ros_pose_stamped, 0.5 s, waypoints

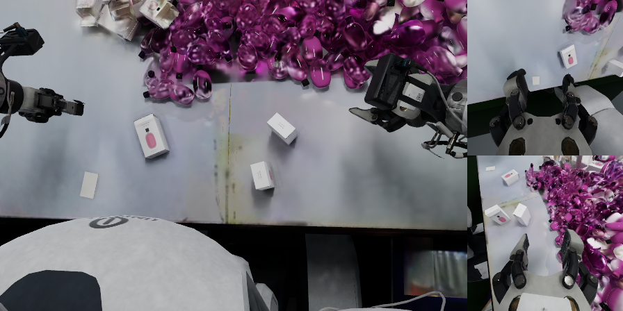R 337 -259 153, 31 81 -50, 94 -35 1, 67. L 322 287 159, 5 -19 -98, -7 -98 18, 67. Camera 154 -194 854, 11 21 -97, 2 -98 -21
right_pose: {position: {x: 0.3373, y: -0.2592, z: 0.1530}, orientation: {x: -0.711, y: -0.496, z: -0.413, w: 0.279}}
right_gripper: {position: 0.0675}
left_pose: {position: {x: 0.3222, y: 0.2867, z: 0.1594}, orientation: {x: 0.995, y: -0.034, z: 0.026, w: 0.093}}
left_gripper: {position: 0.0672}

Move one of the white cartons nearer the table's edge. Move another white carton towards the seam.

right_pose: {position: {x: 0.3333, y: -0.2067, z: 0.1228}, orientation: {x: -0.552, y: -0.683, z: -0.304, w: 0.370}}
right_gripper: {position: 0.0665}
left_pose: {position: {x: 0.3171, y: 0.2343, z: 0.1290}, orientation: {x: 0.977, y: 0.041, z: -0.196, w: 0.069}}
left_gripper: {position: 0.0660}
